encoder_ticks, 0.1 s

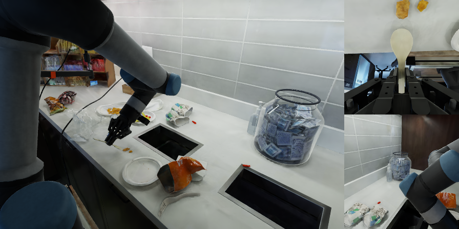R joints -164 -70 107 -77 -77 11, 274 276 83, -78 0 -63, 0 -100 0, 11. Camera 18 -344 527, 61 64 -47, 72 -69 0
186,1249,3261,1176,1168,2169,11

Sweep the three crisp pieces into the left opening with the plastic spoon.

186,1252,3262,1179,1168,2168,0
